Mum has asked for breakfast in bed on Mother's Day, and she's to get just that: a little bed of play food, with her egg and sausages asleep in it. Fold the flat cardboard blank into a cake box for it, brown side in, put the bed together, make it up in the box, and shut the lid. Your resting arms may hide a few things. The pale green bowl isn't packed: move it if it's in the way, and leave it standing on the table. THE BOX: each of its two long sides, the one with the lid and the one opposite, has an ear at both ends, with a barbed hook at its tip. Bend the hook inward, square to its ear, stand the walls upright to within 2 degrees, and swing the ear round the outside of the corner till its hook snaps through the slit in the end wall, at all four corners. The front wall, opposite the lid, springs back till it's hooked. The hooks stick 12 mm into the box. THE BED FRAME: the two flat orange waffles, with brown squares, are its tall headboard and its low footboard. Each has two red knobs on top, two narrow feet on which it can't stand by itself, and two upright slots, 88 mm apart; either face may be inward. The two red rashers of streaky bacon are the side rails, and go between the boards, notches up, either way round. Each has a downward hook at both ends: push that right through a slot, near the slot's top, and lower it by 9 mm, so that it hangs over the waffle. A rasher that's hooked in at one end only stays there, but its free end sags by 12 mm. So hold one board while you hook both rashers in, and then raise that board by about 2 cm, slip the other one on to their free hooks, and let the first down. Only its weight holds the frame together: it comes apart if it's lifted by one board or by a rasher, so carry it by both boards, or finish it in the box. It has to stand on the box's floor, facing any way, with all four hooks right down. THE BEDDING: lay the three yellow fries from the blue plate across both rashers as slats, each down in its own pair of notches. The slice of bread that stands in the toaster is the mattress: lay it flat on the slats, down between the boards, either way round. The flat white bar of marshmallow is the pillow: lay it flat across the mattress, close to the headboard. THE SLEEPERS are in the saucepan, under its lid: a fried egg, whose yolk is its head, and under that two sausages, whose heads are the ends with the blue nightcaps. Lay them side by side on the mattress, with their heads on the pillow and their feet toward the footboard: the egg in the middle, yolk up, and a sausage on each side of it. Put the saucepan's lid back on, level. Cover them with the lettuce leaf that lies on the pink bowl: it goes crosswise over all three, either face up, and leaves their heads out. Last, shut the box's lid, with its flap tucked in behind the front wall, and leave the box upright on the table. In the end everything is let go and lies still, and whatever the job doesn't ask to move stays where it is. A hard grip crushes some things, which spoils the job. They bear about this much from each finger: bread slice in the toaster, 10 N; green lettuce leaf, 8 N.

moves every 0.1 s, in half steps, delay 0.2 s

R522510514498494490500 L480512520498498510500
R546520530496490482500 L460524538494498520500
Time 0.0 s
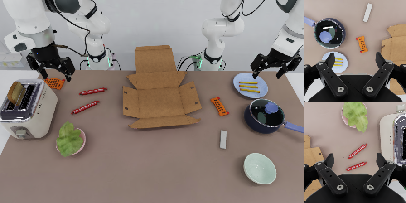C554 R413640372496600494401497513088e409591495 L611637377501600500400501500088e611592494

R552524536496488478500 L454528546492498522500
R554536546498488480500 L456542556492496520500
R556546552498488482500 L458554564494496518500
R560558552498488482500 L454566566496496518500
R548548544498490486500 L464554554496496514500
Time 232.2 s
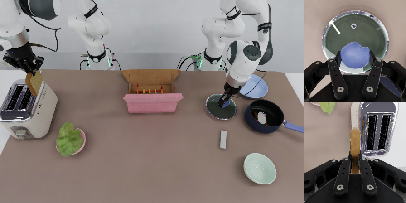C554 R383644386481598508402481496014e407590498 L600713400499600502569499573061e610590504

R560502516508500514500 L498480500496508500490
R562504516508500514500 L498480502496508500490
R564506514506500516500 L498480502496508500490
R574508512506500516500 L500480502498506500490
R558506510506500514500 L500482504
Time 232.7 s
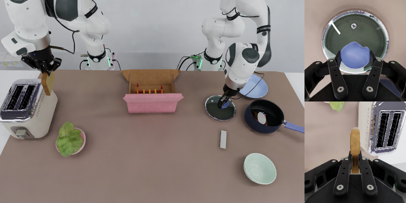C554 R398645387474596510403475496014e409590498 L600714399499600501570500571061e610590503

R560508510506500516500 L500486506
R562510508508500516500 L500492508
R574512506508500518500 L502498510
R558510502506500514500 L502502510
R562510500506500516500 L502504506
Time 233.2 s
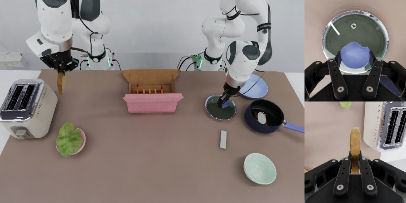C554 R412646390468594512405468495014e412590498 L599711399499600500572501570061e610590505

R564508502506500516500 L502504504
R576510502506500516500
R562506498504500514500
R564504496504500514500
R568506496504500516500
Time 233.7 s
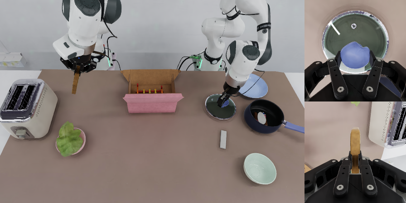C554 R427650392461591512408461494014e415591495 L600712400499600501572500570061e610590505

R578506498504500516500
R564504496504500514500
R568506498504498514500
R570508498502500516500
R580510502502500516500
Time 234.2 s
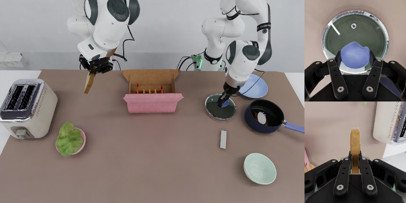C554 R440652395455588512411455494014e418592491 L600712400499600501572500570061e610590505

R564508498502500514500
R568510500502498514500
R570510500502500516500
R580512504500500518500
R568510500500500514500
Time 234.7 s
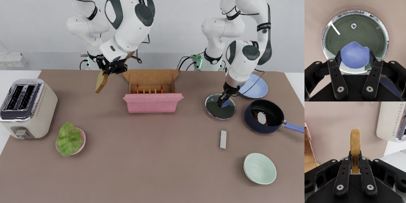C554 R453655398449585511414449493014e422595487 L600712400499600501572500570061e610590505

R572514502500498514500
R572514504500500514500
R580516508500500516500
R566512504500500514500
R570516504500500514500
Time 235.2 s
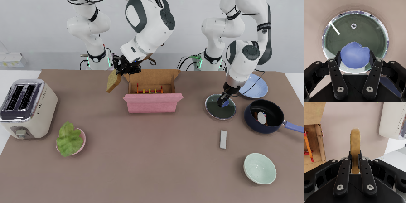C554 R466658401443582508418444493014e427598482 L600712400499600501571500570061e610590505

R574520506498500516500
R582522510498500516500
R568518508498500514500
R572522510498498514500
R572524510496498516500
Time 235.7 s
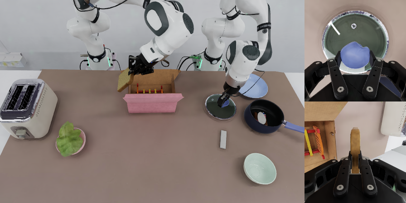C554 R481663405437578505422437494014e436603477 L600712400499600501572500570061e610590505

R580526514496500516500
R568522510496500514500
R568530512496500514500
R568538512494500516500
R574544514494500518500
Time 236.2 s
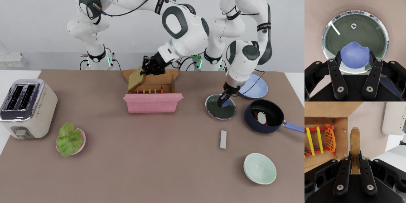C554 R493668410432574501426432494014e445610474 L600712400499600501572500570061e610590505

R560536510496502516500
R550552508496502516500
R538562502496504514500
R530566500496502514500
R522550496496502512500
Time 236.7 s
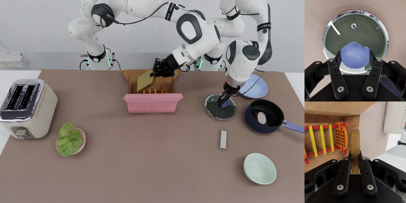C554 R503677413428569498431428496014e454618472 L600712400499600501572500570061e610590505

R516544494496502508500
R512538492496502506500
R508534490
R506534490
R504532490
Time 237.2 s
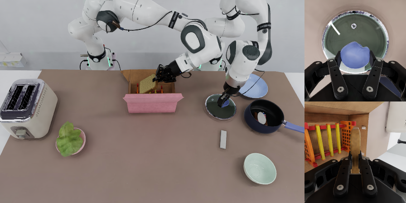C554 R506686414425566498434425497014e458623470 L600712400499600501572500570061e610590505

R504530492
R502530494
R500530494
R500530496
R498524496
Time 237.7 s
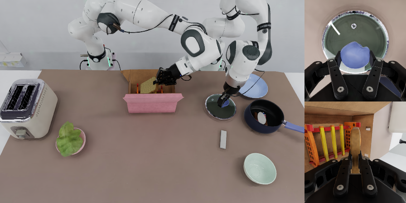C554 R506690414425567498433425498014e458624470 L600712400499600501572500570061e610590505

R498518496
R498514496
R498512496
R498510496
R498510496
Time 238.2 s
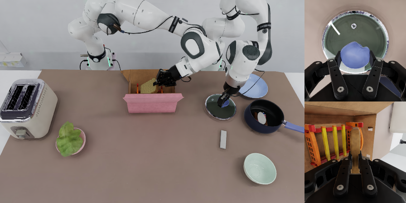C554 R506692414425566498434425498014e459625469 L600712400499600501571500570061e610590505

R500510496
R502508498
R504504498
R504498498
R502496496
R502494496
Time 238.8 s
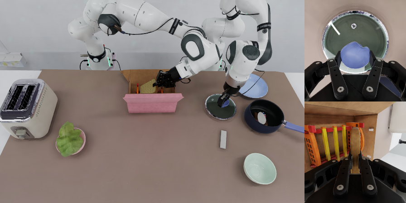C554 R506693414424565498435424498014e459625469 L600712400499600501571500570061e610590505

R500496496
R502496496
R502496498
hold
hold
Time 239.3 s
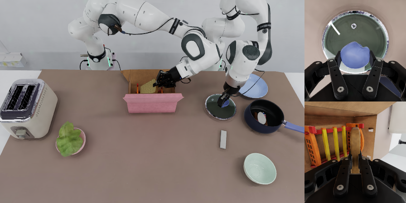C554 R506693413424565497435424499014e460626470 L600712400499600501571500570061e610590505

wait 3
R494518504502498498500 L500508500
R490534508 L500516500
R488542508500496496500 L500524500
R484546510 L500530498
R482534510 L500524496
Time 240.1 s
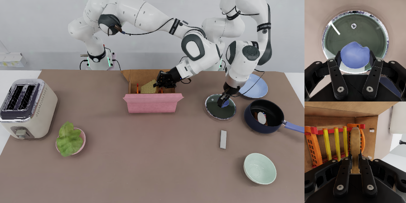C554 R507695413425565497435424498014e460626469 L600713400499600501571499570061e610590504

R482518510 L500518496
R484506510 L500510498
R486500508 L500506498
R488500510 L500506498
R486500512 L500506498
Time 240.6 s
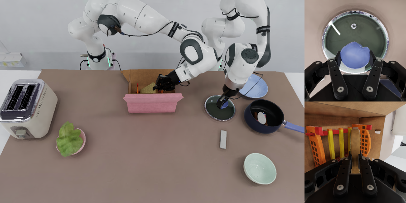C554 R506700413425566496434425497014e458625469 L600715400500600502571499570062e610590502

R492512514504502484506 L500506500
R500528512506502472506 L500506502
R504536512506502462506 L500504504498500500519
R502536512506502458500 L500504506498500500519
R496536514506502458507 L500476506498500500519
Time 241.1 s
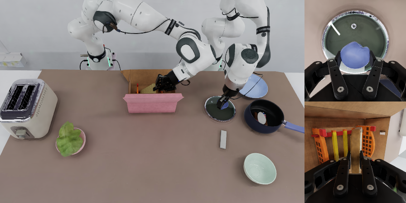C554 R507701412432574496426432498020e454621469 L600715399499600501571500570062e610590502

R492538516504502458507 L502446508500500500513
R486538518504500458514 L500428504500488500500
R480538518504500458508 L500416500502474500500
R478526518504498472532 L500424490502462500500
R478514518504496486526 L498438484504454500500
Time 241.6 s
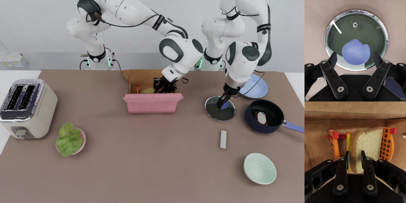C554 R510708411461592497408461499034e440609471 L600709398499600499568501574080e610590505

R488506516506494496525 L498456476504450500500
R500504516506494498513 L496468470506448500500
R514482512508494498500 L494478462506448502500
R520460508508496498500 L494486456508448502500
R518430504506496498500 L492494454508452502468
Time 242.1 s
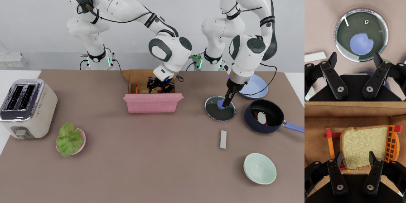C554 R507709413466594497406466499060e434603476 L599701394499600497540503591080e610590506

R516406502 L492500454508456502468
R510400502 L492502460508462502469
R486408504504504496500 L492500462508464502485
R462420504504510492500 L492498464508466502500
R438428504504514490500 L490498464508466502500
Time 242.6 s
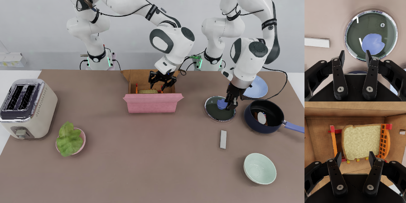C554 R509695414468595497405468500060e433601480 L599701387500600496513504599048e610591500

R442450504504510492500 L492498474508476502500
R430464506502510494500 L492498474508476504500
R424474510502510494500 L492500472508472504500
R414478508502510492500 L492498468508468504500
R428482506500508492500 L490498474508476504500
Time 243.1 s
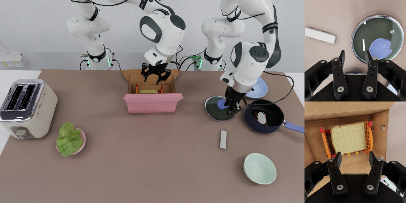C554 R499685414473596500404473509060e427595489 L599701381500600497494503600048e609592495

R422480504500508492500 L488500472508476504500
R418480508500508490500 L488502472506472504500
R410480508500510490500 L488502468506468504500
R428484506500508492500 L488502474506476504500
R426482506498508490500 L488502472506476504500
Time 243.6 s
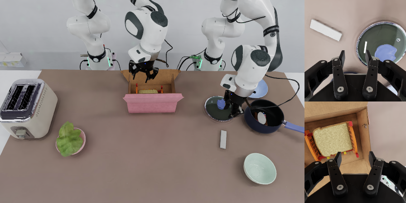C554 R484682414478597502404478517060e421591500 L598702377500600497476503597048e608593491

R424484508498508490500 L488502470506472504500
R414482510500510488500 L488502466506468504500
R430484508500506490500 L488502472506476504500
R428484508498506488500 L488504470506476504500
R428484510498506488500 L488504470508472504500
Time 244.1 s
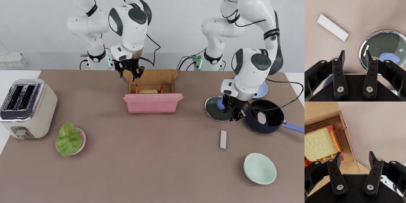C554 R468681414482598503405482526060e417589511 L598702372500600496459504591048e608594486

R418484512498508486500 L486504466506468504500
R434484510498506488500 L488502472506476504500
R432484510496506488500 L486504472506476504500
R430484510496508488500 L486506472508474504500
R422484510496508486500 L486506470508468504500
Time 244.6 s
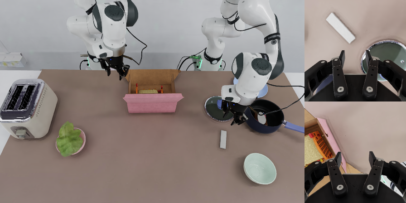C554 R454679415487599503407487534060e414589521 L597703367500600496444504583048e607596482

R438486508496506488500 L486504474508476504500
R436486508496506486500 L486506474506476504500
R432486508496506486500 L486508474506472504500
R426486508494508484500 L488508472506470504500
R438486506496506486500 L488506476506476504500
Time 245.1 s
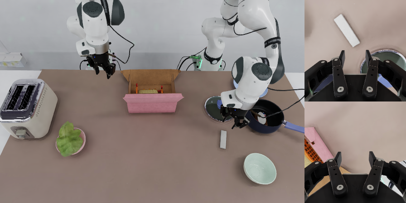C554 R439678417493600502409493541060e413590529 L597705363501600496430503572048e607598478

R466488504496502490500 L488512470506470504500
R492488504498498492500 L488518464506460504500
R508490500498494494500 L488524462508454504500
R510490500498494494500 L488528462508456504500
R510490498498494496500 L488526468508462504500
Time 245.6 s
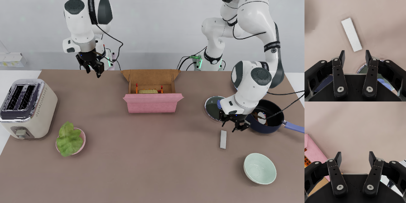C554 R430678417497600501411497546060e412591534 L596707358501600496416503554048e606601473

R510490498500494496500 L490522474508470504500
R508490500500494496500 L490518482506476504500
R506492500 L490516486506478506500
R504494500 L490516488506480506500
R504494500 L490516488506480506500
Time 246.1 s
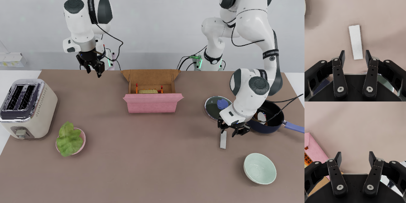C554 R431677417499600500410499544060e411591534 L595712354502600497407503536048e605604468

R504496500 L488514488506482506500
R504498500 L488510490506486506500
L486506490506492506500
L488502492506496506500
L488500494504498506500
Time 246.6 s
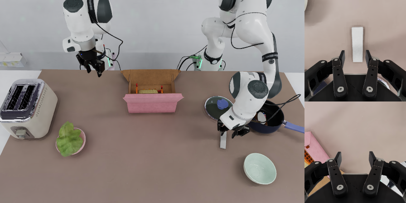C554 R431677417499600500410500543060e411591534 L596714353503600498404503528048e604605466

L488500496506498506500
L488500498506498506500
L490502498506498506500
L494502498
hold
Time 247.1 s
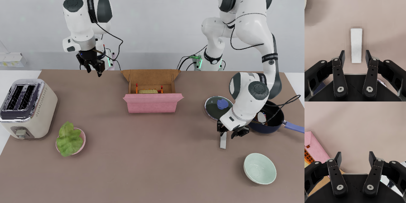C554 R432676417499600500410500543060e411591534 L594714353501600499403501526048e604606465

hold
hold
hold
hold
hold
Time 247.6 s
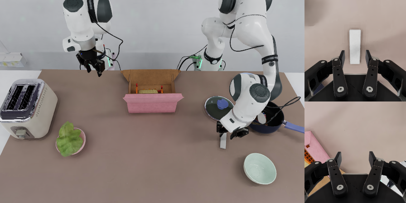C554 R431676418499600500410499543060e411591534 L594715352500600501403500526048e604607464

hold
hold
hold
hold
hold
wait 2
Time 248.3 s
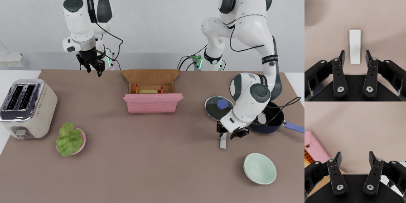C554 R432677417499600500410499543060e411591534 L594715352500600501404500526048e604607464

hold
hold
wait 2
R524488490492494504500
R550476480486488506500
R572466470480482508500
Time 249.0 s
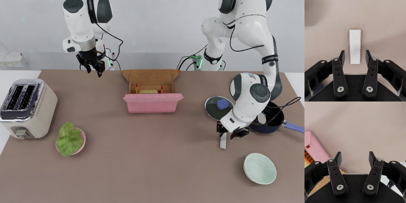C554 R432676417499600500410499543060e411591534 L594714352500600501404500526048e604607464

R586478464478480510500
R588492462480480510500
R586506460482482510500
R560510464486486510500
R560516462486486510500
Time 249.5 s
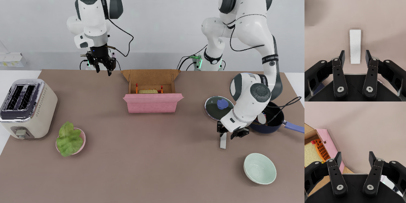C554 R446672413498600491406502534060e412591533 L594714352500600501404500526048e604607464

R566518460484486508500
R578520458482484508500
R562516466486486508500
R566518466486486508460
R568518462484486508460
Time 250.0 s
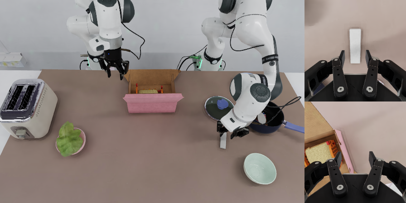C554 R462675408497598483403502526060e414590527 L594714353500600501404500526048e604607464

R580520460482484506460
R566518468486486506460
R568522468486486506471
R572524466484484506480
R582528462482482504491
